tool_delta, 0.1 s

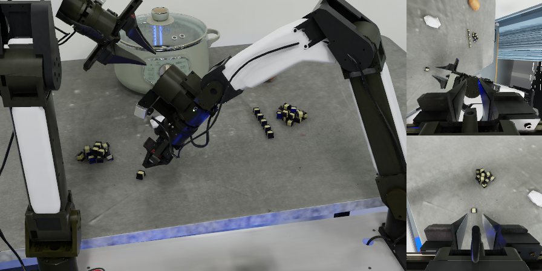R -105 698 1018, -55 81 20, 34 0 94, 33. L -106 481 1039, 75 64 18, 64 -77 8, 26. Camera 748, 0 53 85, 100 0 0

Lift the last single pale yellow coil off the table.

R500498507500500500501 L501500499504499494501
